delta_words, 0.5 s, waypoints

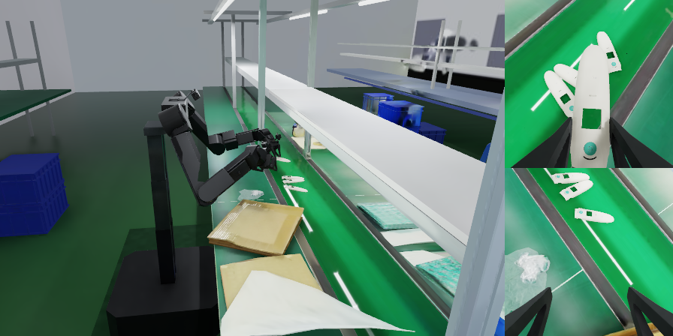R 85 629 1703, 47 72 51, 86 -23 -47, 77. L 150 674 2045, 49 73 -48, -70 0 -71, 39. Camera 810, 0 34 94, 100 0 0

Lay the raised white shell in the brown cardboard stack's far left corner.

R right 6 down 3 away 43 tipnear 1 ccw 19 tipleft 7 close 1 L left 55 up 9 near 123 tipaway 2 cw 23 tipleft 1 close 6
